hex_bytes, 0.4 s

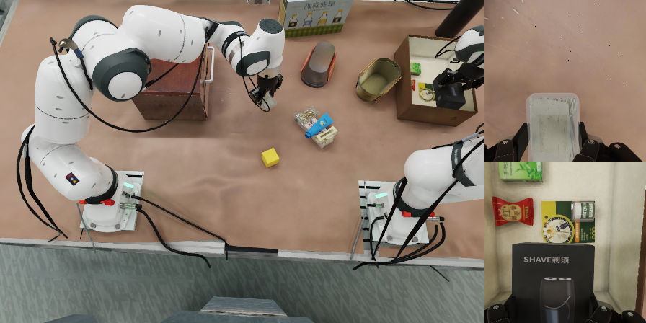R 777 943 624, 0 100 -1, 99 0 -16, 73. L 87 992 619, 1 100 -4, 80 1 60, 58. Camera 1080, 0 94 34, 100 0 0

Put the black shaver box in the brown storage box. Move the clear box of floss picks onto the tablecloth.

8017FEA4D8008008009E37E381198C7F0808808C97
